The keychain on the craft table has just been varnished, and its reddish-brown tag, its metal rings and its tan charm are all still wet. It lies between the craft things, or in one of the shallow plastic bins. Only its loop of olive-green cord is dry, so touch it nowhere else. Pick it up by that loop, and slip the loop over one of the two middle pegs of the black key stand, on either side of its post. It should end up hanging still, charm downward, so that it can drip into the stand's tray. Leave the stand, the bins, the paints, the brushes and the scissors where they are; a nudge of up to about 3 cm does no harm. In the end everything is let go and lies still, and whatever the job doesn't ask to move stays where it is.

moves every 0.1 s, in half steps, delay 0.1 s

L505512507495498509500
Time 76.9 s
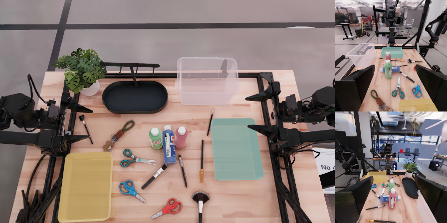C565 R553665325400503504504496600080 L436680323596527500500501400080

L508522515489496519500
L515538526481492531495
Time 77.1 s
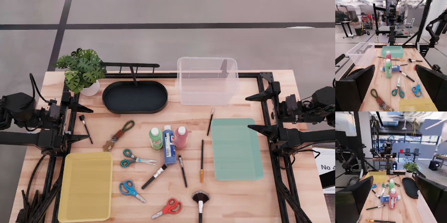C565 R553665325400503504504496600080 L437682325594533500501497400080

L519548530476490540495
L523556535475486547493
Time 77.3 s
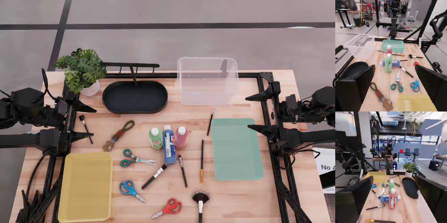C565 R553665325400503504504496600080 L439687328589546500505490401076

L523560538474484552495
L525562542476480553493
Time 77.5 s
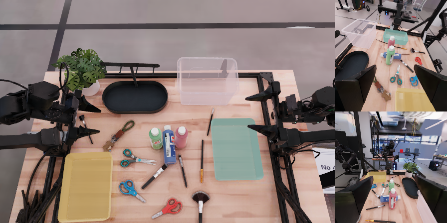C565 R553665325400503504504496600080 L441693332579561500514483402072

L523564544479478553495
L523564541481474553494
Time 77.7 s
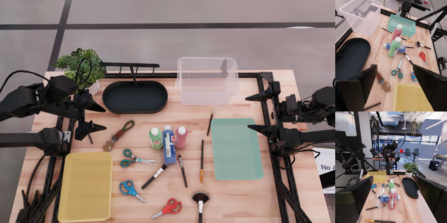C565 R553665325400503504504496600080 L444700336566575499524478405068

L522566542483472554500
L522568542484472552493
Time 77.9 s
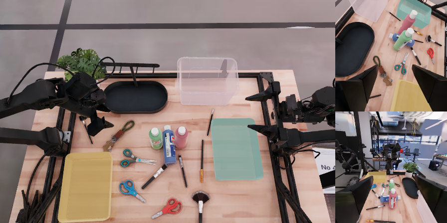C565 R553665325400503504504496600080 L446707340550587500538478410065

L523572544487470552495
L525580542490470552493
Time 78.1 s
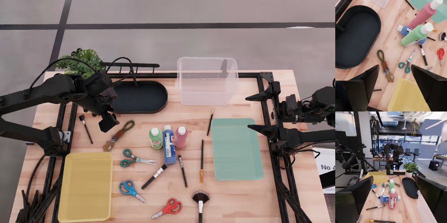C565 R553665325400503504504496600080 L449714344533594499550482415060

L523588544493470552495
L518594534495476540494
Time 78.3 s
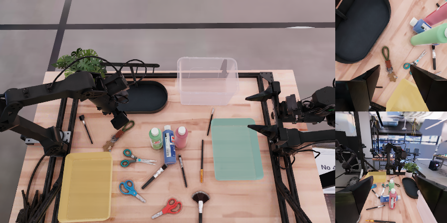C565 R553665325400503504504496600080 L451723349515599499561490422056

L515594529498482530500
L510576519499488520500
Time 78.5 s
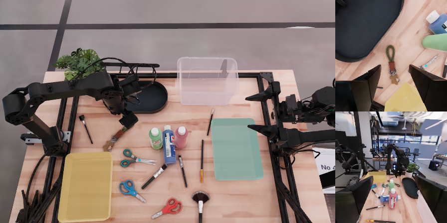C565 R553665325400503504504496600080 L452733351505600498567496426053

L507556514500492513500
L505528507500496506500
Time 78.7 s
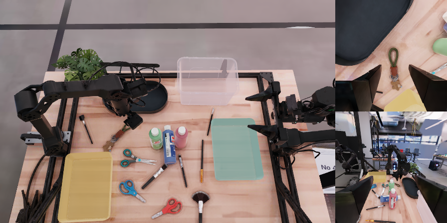C565 R553665325400503504504496600080 L453738353500600498569499428053

L502510501
hold
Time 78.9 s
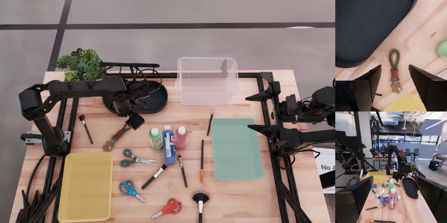C565 R553665325400503504504496600080 L453740353499600498570500428053

hold
L503518500
L504536501500502500500
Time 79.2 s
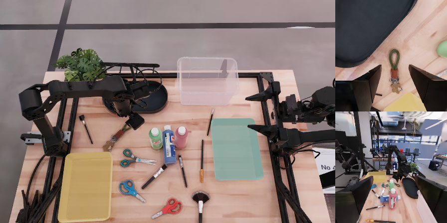C565 R553665325400503504504496600080 L453741353499600498570500428053

L503554500499504502500
L504560498500506500500
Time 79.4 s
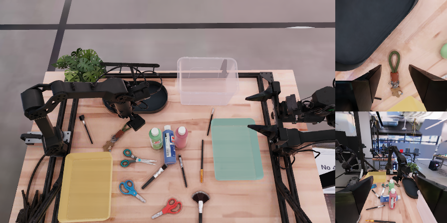C565 R553665325400503504504496600080 L454746353499600498569500428053

L501550498
L501536498
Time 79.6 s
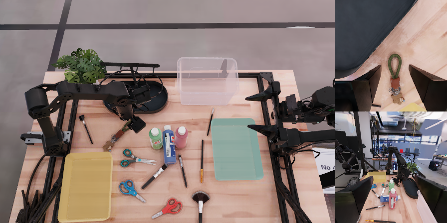C565 R553665325400503504504496600080 L454751353499600498568500426053

L503524500
L502518501
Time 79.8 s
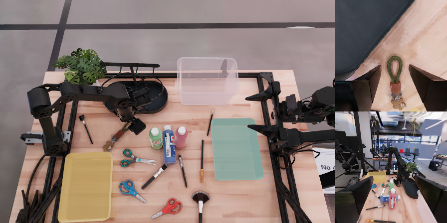C565 R553665325400503504504496600080 L454754353499600498568500426053

L498512499
L498504499
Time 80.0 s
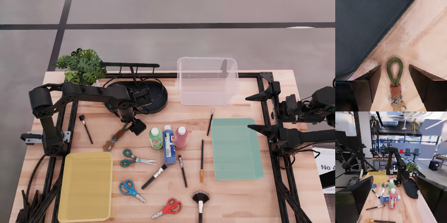C565 R553665325400503504504496600080 L454755353499600498568500426053

hold
hold
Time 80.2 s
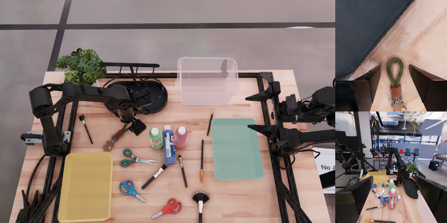C565 R553665325400503504504496600080 L454755353499600498568500426053

L500500500500500500460
L500500497499500502460
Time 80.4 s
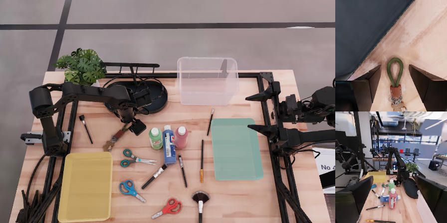C565 R553665325400503504504496600080 L454755353499600498568500426041

L500500500500500500460
L500502500500500500469
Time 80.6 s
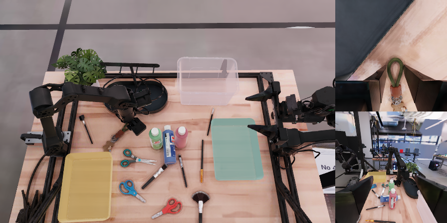C565 R553665325400503504504496600080 L454755353498600498568500426032

L500502500500500500469
L500498500500500500469
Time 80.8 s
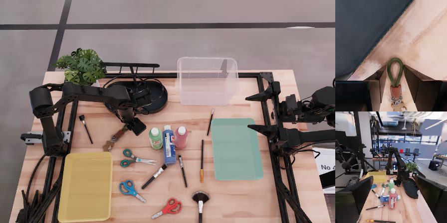C565 R553665325400503504504496600080 L454755353499600498568500426032

L500484500
L497468497
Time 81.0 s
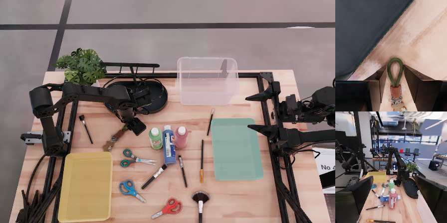C565 R553665325400503504504496600080 L454754353499600498568500426032

L495446493509504492490
L489434491518506489490
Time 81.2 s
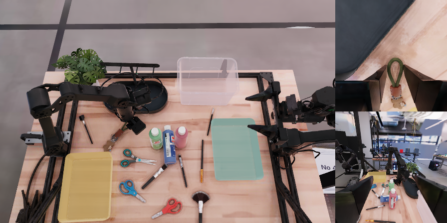C565 R553665325400503504504496600080 L453749352500600500567500426032

L485428487529512478490
L480428486536516470490
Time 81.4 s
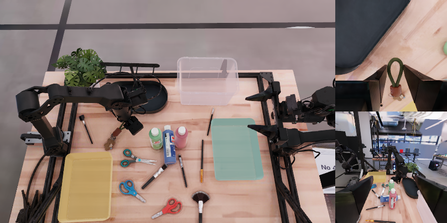C565 R553665325400503504504496600080 L452742351507599509564503424032

L482432487537518463490
L486434488538518459490
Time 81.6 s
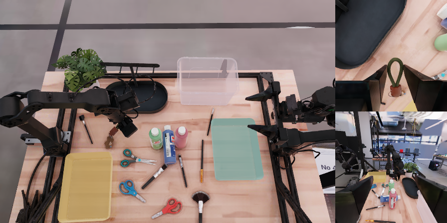C565 R553665325400503504504496600080 L450735349520596521560505420032

L489436491536514455490
L492436494535510453490
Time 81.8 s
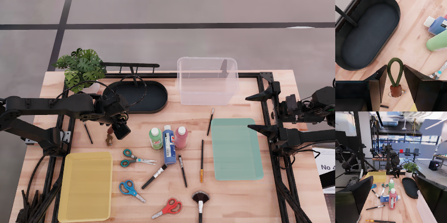C565 R553665325400503504504496600080 L449728348536588531556507417032

L493436499533506452490
L496438502532504451490
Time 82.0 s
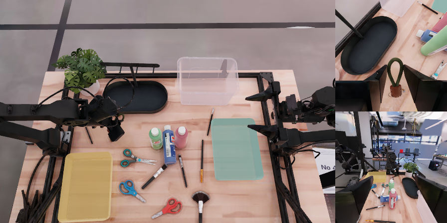C565 R553665325400503504504496600080 L449722348551576540555507417032

L502434510532498451490
L507432516529494451490
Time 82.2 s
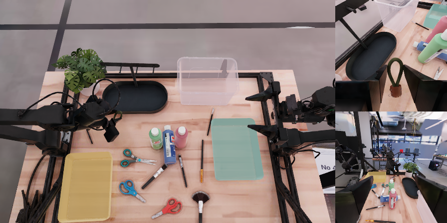C565 R553665325400503504504496600080 L449716349563562547556507417032

L517430533531484455490
L524430546531476458490
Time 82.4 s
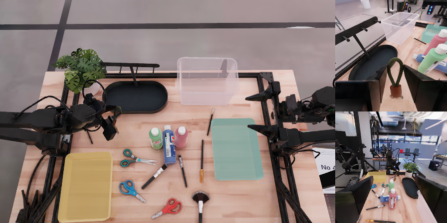C565 R553665325400503504504496600080 L451709351570545556560506420032

L529440562531466464490
L531450571529458469490
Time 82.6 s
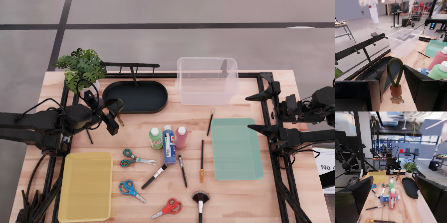C565 R553665325400503504504496600080 L454702357568529567569506428032

L532472577525454480490
L529486577523452483490
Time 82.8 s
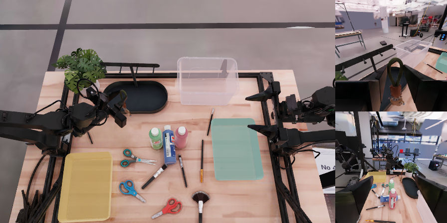C565 R553665325400503504504496600080 L457699365558517580580506441032

L524494565517458483490
L518496552513464485490
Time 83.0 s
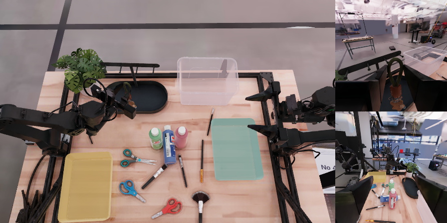C565 R553665325400503504504496600080 L459698372545508589589505454032

L514496539508474488490
L509498529506480490490
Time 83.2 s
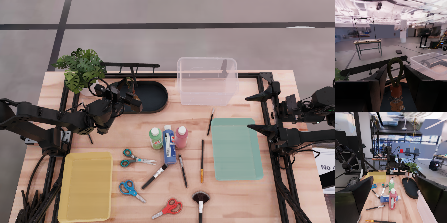C565 R553665325400503504504496600080 L461698376537504593593503463032

L504500514502490494490
L502500504
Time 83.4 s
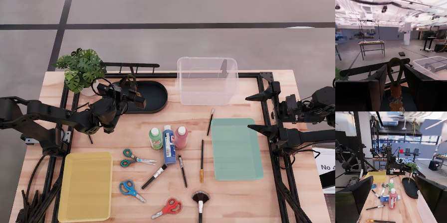C565 R553665325400503504504496600080 L462698378533501594594500467032

hold
hold
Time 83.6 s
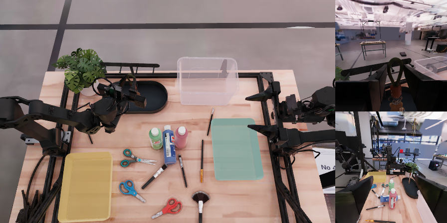C565 R553665325400503504504496600080 L462698378533502594594501467032

hold
hold
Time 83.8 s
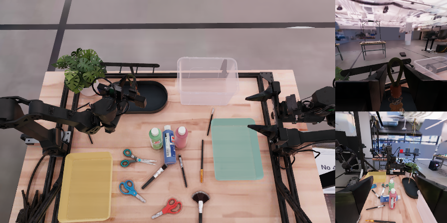C565 R553665325400503504504496600080 L462698378533502594594501467032

L505516512
L510532522
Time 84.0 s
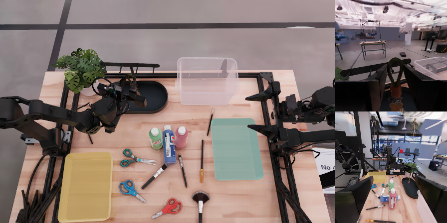C565 R553665325400503504504496600080 L462699379533502594594501467032

L512546532500504500490
L512552539
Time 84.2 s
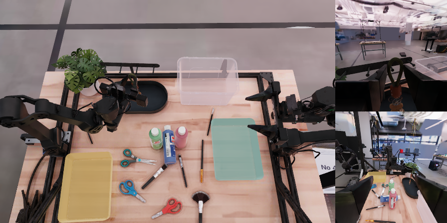C565 R553665325400503504504496600080 L463703382534502594594501466032

L510538540
L507520538
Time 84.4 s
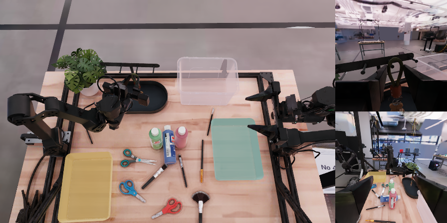C565 R553665325400503504504496600080 L464708386535502594594501465032

L505506534
L504504529
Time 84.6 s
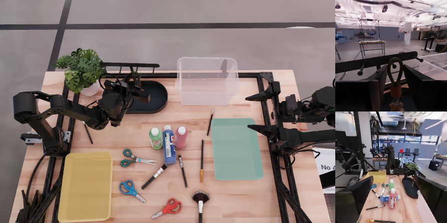C565 R553665325400503504504496600080 L465709390534502594594501466032

L502510523
L501516514
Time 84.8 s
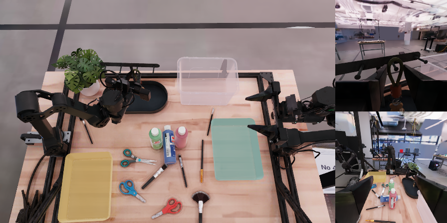C565 R553665325400503504504496600080 L465710392534502594594501466032

L499510507
L500504503
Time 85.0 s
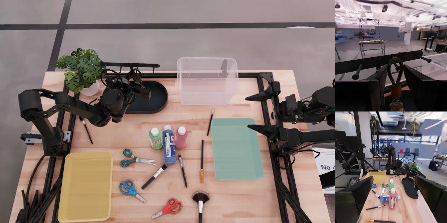C565 R553665325400503504504496600080 L465711393534502594594501466032

hold
hold
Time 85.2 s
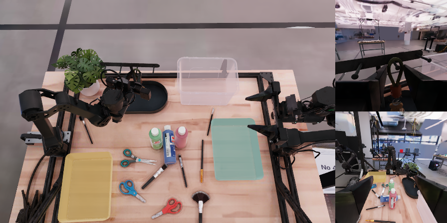C565 R553665325400503504504496600080 L465711393534502594594501466032

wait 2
L500500500500500500517
L500500500500500500517
L500500500500500500515
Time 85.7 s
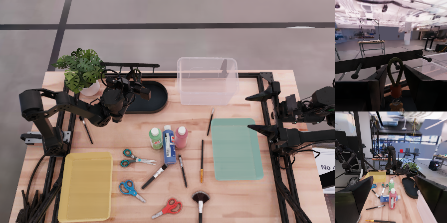C565 R553665325400503504504496600080 L465711393534502594594501466045

hold
hold
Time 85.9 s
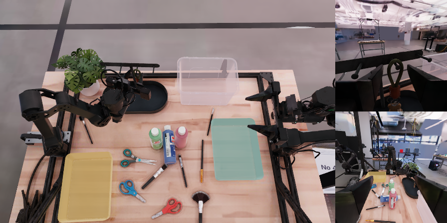C565 R553665325400503504504496600080 L465711393534502594594501466047

hold
hold
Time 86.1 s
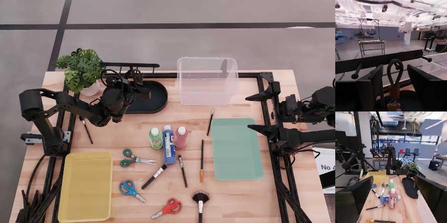C565 R553665325400503504504496600080 L465711393534502594594501466047

L493500481
L487500463
L476490435500502500511
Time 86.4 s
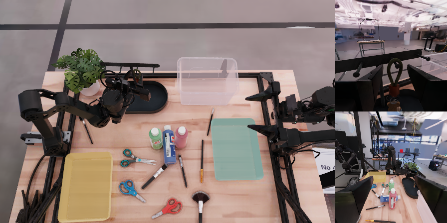C565 R553665325400503504504496600080 L464711389535502594594501465047

L468480420500500500511
L465466415500500500521
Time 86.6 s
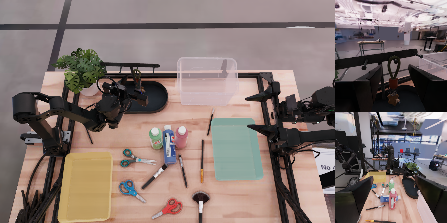C565 R553665325400503504504496600080 L461709381536502593593501464057

L468456417500500500516
L474462438502498501516
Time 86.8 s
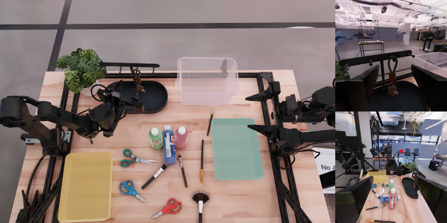C565 R553665325400503504504496600080 L458704373536501593593500464071

L481470455500498500508
L490486478
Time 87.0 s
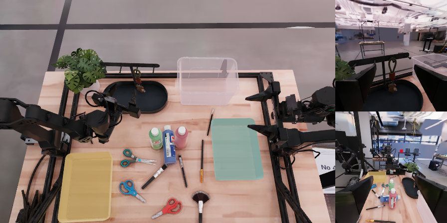C565 R553665325400503504504496600080 L456701368535501594594501465078

L497496492
hold
